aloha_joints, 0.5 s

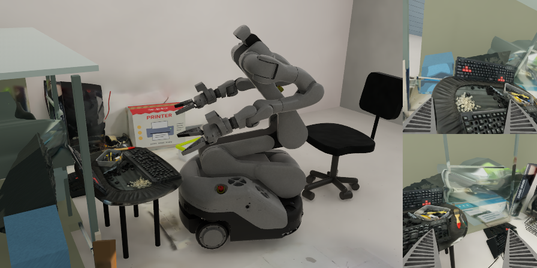R joints -128 4 9 -163 4 -16 7, 336 -263 213, 93 0 -36, 1 -100 2, 119. L joints 126 -16 -9 -163 -16 23 -14, 334 257 202, 93 -1 -37, 10 -95 29, 119. Base. Camera 404 1867 837, -9 -93 -34, -100 10 0
[2.196, -0.286, -0.157, -2.849, -0.282, 0.395, -0.236, 0.99, -2.239, 0.062, 0.156, -2.849, 0.078, -0.276, 0.116, 0.99, 0.000, 0.000, 0.000]

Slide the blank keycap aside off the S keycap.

[2.196, -0.286, -0.157, -2.850, -0.282, 0.396, -0.236, 0.99, -2.239, 0.062, 0.156, -2.849, 0.078, -0.276, 0.116, 0.99, 0.024, -0.002, -0.034]
